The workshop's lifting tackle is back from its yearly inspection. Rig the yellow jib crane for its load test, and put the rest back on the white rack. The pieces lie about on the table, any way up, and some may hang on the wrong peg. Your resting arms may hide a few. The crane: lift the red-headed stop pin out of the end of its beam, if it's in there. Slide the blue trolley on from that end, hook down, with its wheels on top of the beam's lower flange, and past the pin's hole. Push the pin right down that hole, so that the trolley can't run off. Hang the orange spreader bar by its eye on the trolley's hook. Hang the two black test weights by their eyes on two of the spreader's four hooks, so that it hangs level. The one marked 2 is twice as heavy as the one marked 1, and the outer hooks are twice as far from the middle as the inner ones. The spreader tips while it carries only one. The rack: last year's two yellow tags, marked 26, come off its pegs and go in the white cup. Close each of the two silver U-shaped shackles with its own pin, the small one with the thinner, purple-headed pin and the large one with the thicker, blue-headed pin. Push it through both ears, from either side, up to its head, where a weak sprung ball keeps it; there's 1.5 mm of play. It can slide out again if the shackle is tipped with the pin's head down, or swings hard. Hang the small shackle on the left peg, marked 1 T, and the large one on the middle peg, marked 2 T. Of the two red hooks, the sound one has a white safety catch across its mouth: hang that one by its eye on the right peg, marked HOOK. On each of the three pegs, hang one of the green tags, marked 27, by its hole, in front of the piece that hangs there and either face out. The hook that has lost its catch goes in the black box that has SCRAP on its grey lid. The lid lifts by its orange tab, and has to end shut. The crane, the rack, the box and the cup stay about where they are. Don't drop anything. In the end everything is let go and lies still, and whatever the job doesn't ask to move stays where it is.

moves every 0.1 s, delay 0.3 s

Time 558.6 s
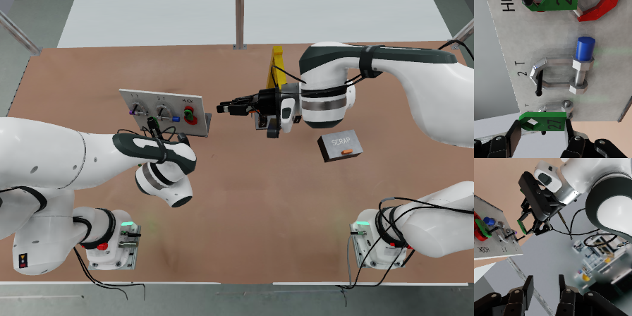C569 R489637340403524506480435426034e626564268 L419682356456518588497598478055e397566270

L513509514502504498490
L514509514502504498490
L514509514502504497490
L514509514502504497490
L514509514502504497490
L514509514502504498490
L514509514502504498490
L511509512502503499490
L510508511501502499490
L509507510501502499490
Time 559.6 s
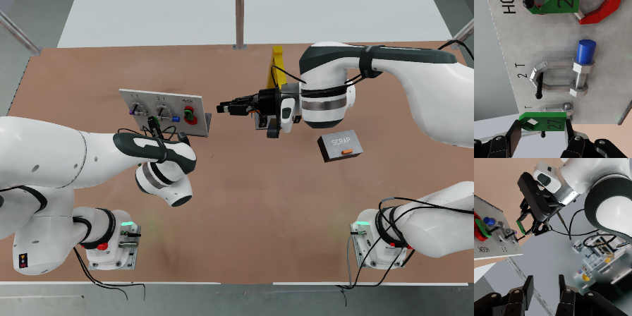C569 R489637340403524506480435426034e626564268 L420683357457518588498598479055e398566270

L509506510501502498490
L508506509501503498490
L508506509501503499490
L508506509501503499490
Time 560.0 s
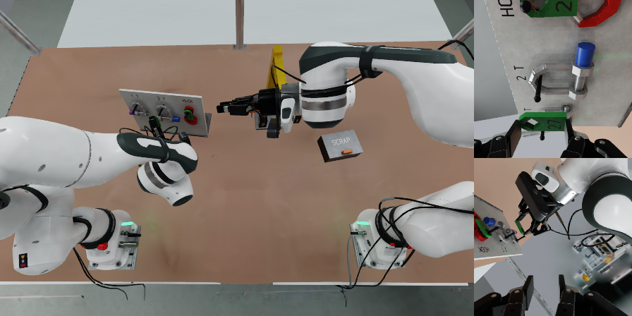C569 R489637340403524506480435426034e626564268 L420683357457518588498598479055e399566270

L508506509
L508506509
L508506509
L508506509
L506506507
L504504505
L503502503
L502501502
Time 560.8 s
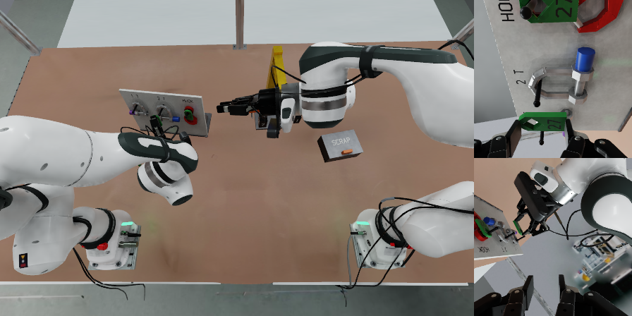C569 R489637340403524506480435426034e626564268 L422684358459518589498598479055e400566271

L502500501
hold
hold
hold
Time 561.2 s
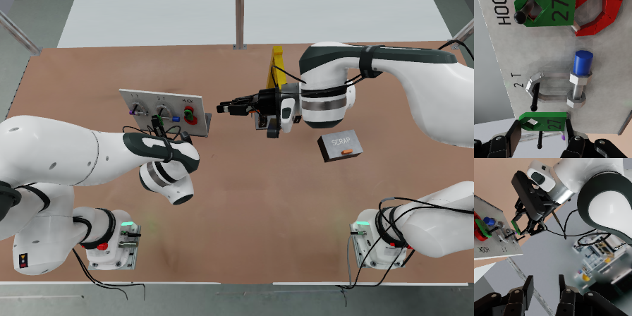C569 R489637340403524506480435426034e626564268 L422685359459517590498598480055e402567271

hold
L502500504
L502501507
L502502512
L502504515
L502504512
L502504512
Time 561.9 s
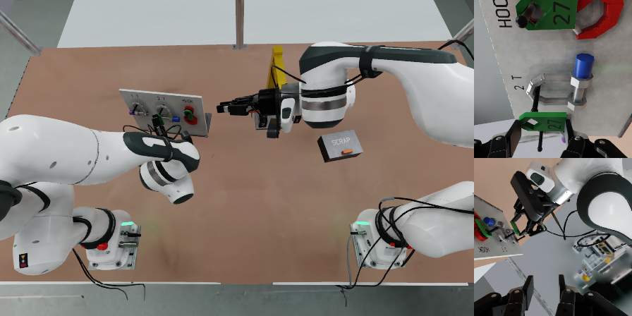C569 R489637340403524506480435426034e626564268 L423685361460518590498598480055e402567272

L502503511
L502503510
L502502508
L502503507
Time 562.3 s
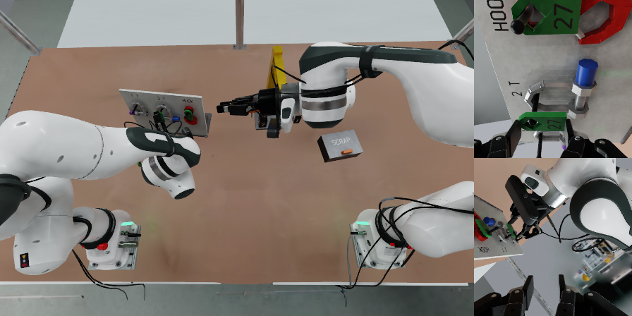C569 R489637340403524506480435426034e626564268 L423686365460518590498598480055e404568273

L502505507
L502506506
L501506504
L501505502
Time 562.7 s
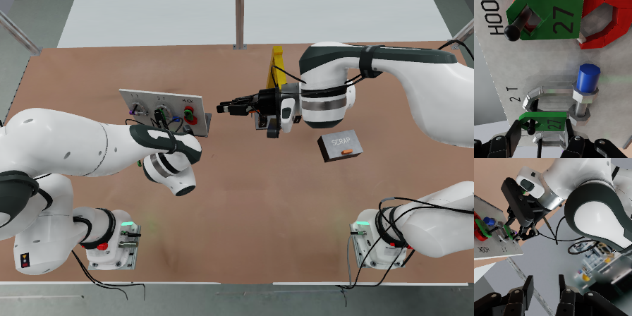C569 R489637340403524506480435426034e626564268 L423687367459518590498598480055e405569274

L501503501
L501502500
hold
hold
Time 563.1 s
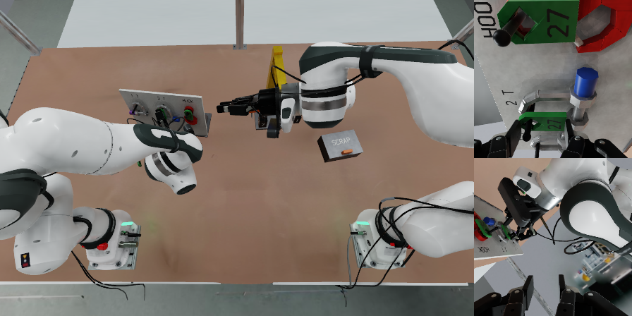C569 R489637340403524506480435426034e626564268 L424688368459517590498598480055e407570275

hold
L500501499500501500514
L500501499500501500511
L499501499500501500511
L499501499500500500508
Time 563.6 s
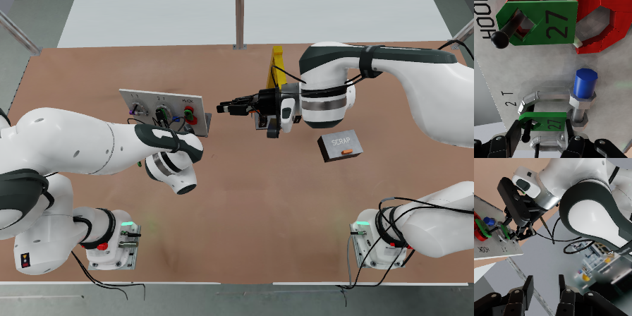C569 R489637340403524506480435426034e626564268 L424688368460517590498598480055e407570275

hold
hold
hold
hold
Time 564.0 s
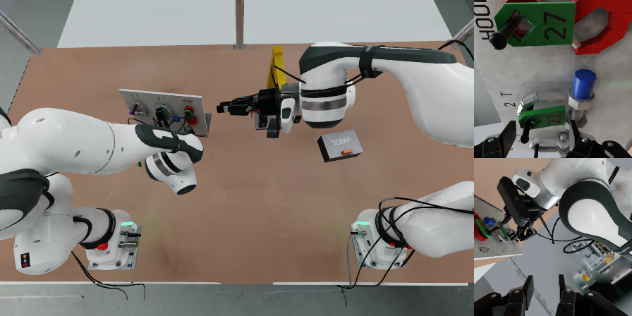C569 R489637340403524506480435426034e626564268 L424688368460517590498598480066e408570275

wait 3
L503498490
L506496483
L509495478
L508494476
L506492476
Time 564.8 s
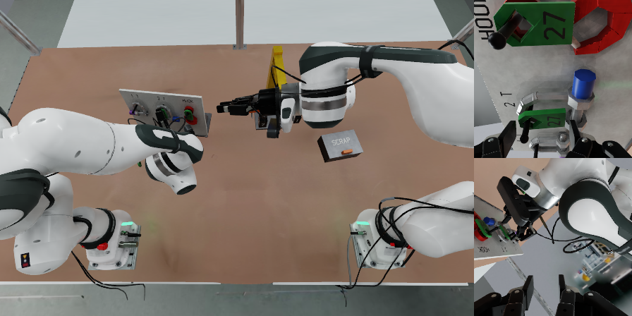C569 R489637340403524506480435426034e626564268 L424688368460518590498598480066e408570275

L502491478
L500490479
L499490480
L498489481
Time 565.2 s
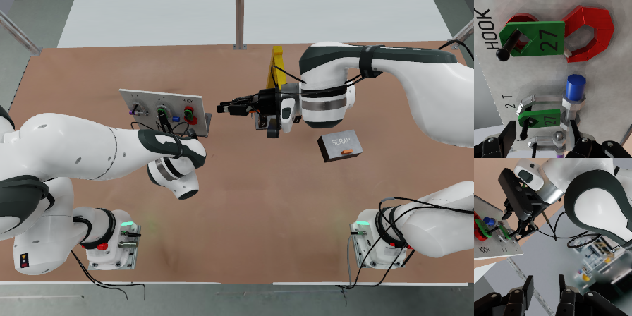C569 R489637340403524506480435426034e626564268 L428689364462518591498598479066e408570273

L498489481
L498489481
L498489482
L497489485
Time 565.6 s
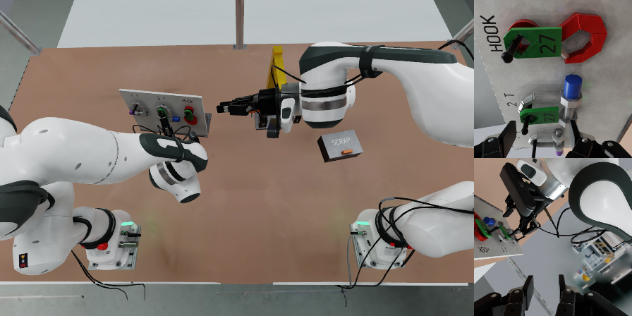C569 R489637340403524506480435426034e626564268 L429689361462518591498598480066e409570272

L496489487
L494489488
L494489489
L494489489
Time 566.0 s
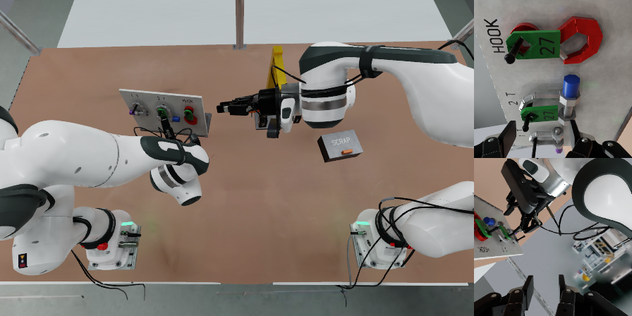C569 R489637340403524506480435426034e626564268 L430689360462518591498598480066e409570272

L494489489
L494489489
L494489489
L496491490
L497493492
L498496495
L498498497
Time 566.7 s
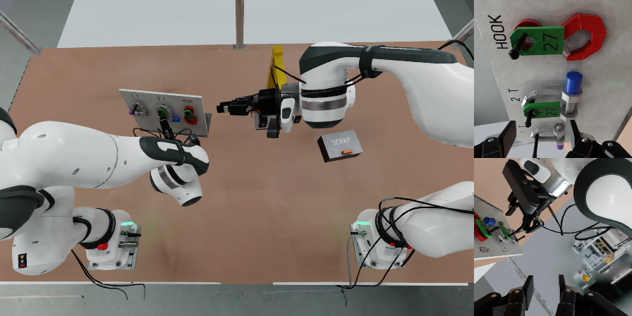C569 R489637340403524506480435426034e626564268 L429687359460517590499598481066e408570271

L498499499
hold
hold
hold
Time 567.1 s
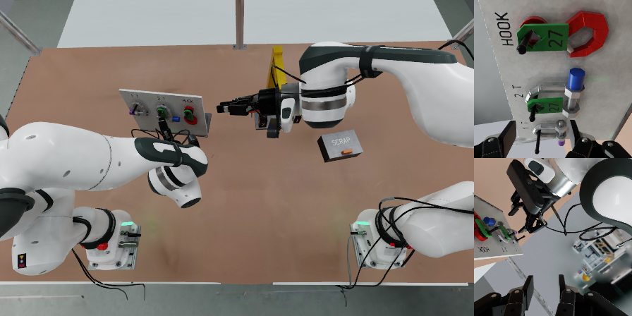C569 R489637340403524506480435426034e626564268 L429686357460517590499598481066e406569270

hold
hold
hold
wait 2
L499500499497499500521
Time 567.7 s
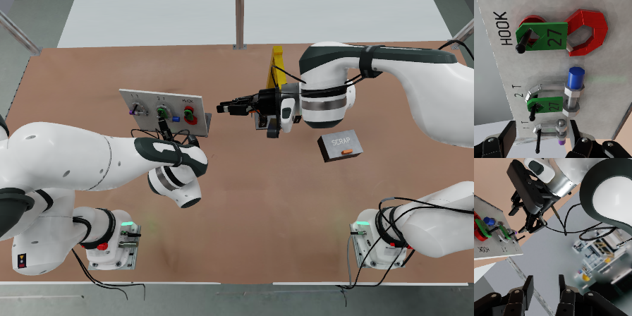C569 R489637340403524506480435426034e626564268 L429686357460517590498598480066e406569270

L498501498495497500521
L495504494488495501521
L493507491481494500509
L492510490476493499500
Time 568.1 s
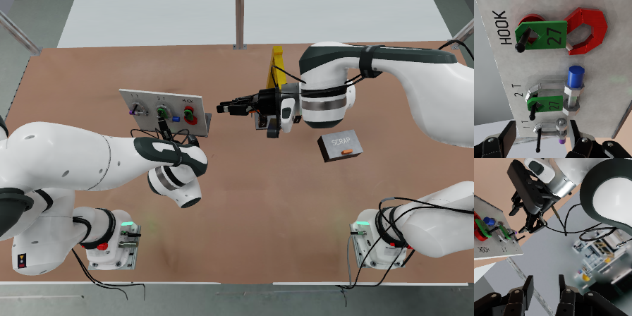C569 R489637340403524506480435426034e626564268 L428686357459518589497598479071e405568270

L489511492474492498500
L486513493473491497500
L484515494474491497500
L482518494474491496500
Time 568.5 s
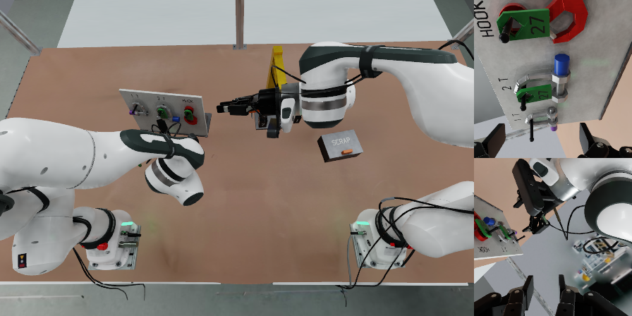C569 R489637340403524506480435426034e626564268 L426688353453531582496593463086e400566270

L482520494475491496500
L481523495475491495500
L480523495475491495500
L479524496475491495500
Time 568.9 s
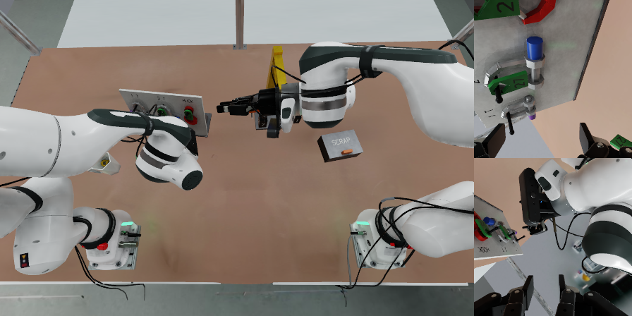C569 R489637340403524506480435426034e626564268 L420692349445554563503577436086e389564271

L479524496476491494500
L478525496477490494500
L477526496477490493500
L476527496478490493500
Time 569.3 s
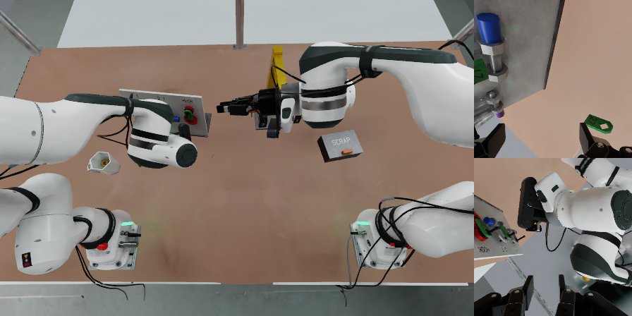C569 R489637340403524506480435426034e626564268 L413699344442571541511556418086e385564272

L475529496478490493500
L474531495480490493500
L474531495482491495500
L476529497486492496500
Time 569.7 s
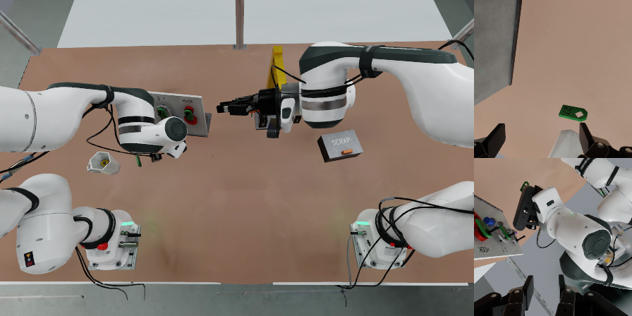C569 R489637340403524506480435426034e626564268 L406706339445582515523532408086e383564274

L480526499489493498500
L483523501492494499500
L485520503494495500500
L486518505496496500500
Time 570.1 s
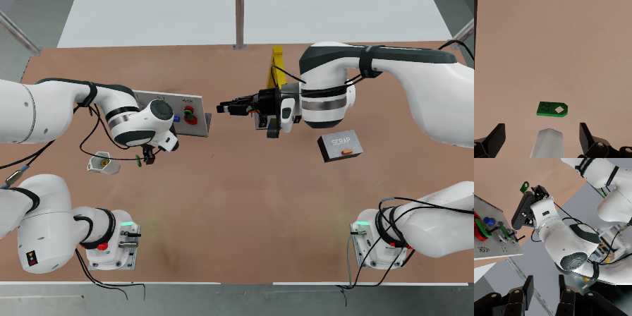C569 R489637340403524506480435426034e626564268 L400712335450587494531512406086e383564276

L487516507497496500500
L487515507497496500500
L487515507497496500500
L488514508498497501500
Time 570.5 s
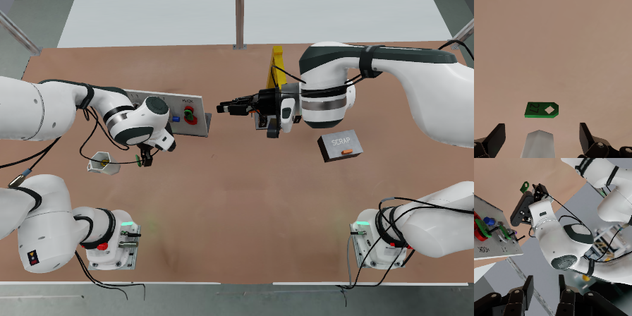C569 R489637340403524506480435426034e626564268 L398715332452587487534505406086e385565278

L488513509499497501500
L489512509500497501500
L490511510501497502500
L491510511501497502500
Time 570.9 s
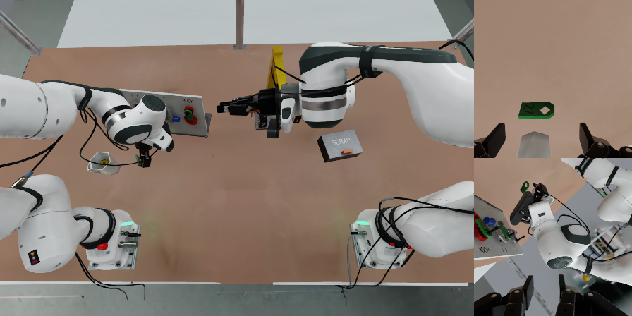C569 R489637340403524506480435426034e626564268 L397716331454587482535499406086e386565278

L491510511501498502500
L491510511501498502500
L491509512502498502500
L492509512502498502500
